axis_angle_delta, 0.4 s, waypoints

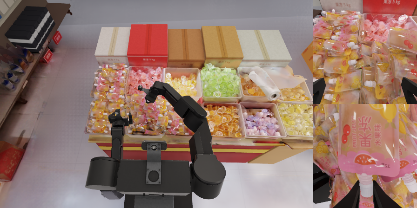R 541 71 303, -4 39 -92, 94 -29 -16, 16. L 437 235 321, 93 2 -37, 3 -100 1, 99. Camera -115 -26 1404, 50 3 -87, 2 -100 -2

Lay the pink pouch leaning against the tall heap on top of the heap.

right position: 0.0 0.8 -0.3; rotation: 0.25 -0.21 0.95 0.6; gripper: 0.0
left gripper: 9.9
